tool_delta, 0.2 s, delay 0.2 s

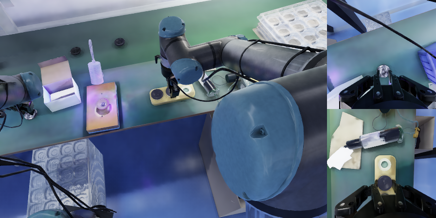R 3 724 507, -1 100 -1, 21 0 -98, 49. L -564 723 424, 1 99 12, -100 0 10, 32. Camera 751, -3 86 50, 100 4 0

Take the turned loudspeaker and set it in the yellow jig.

R500500500500501500461 L502500501500500500501
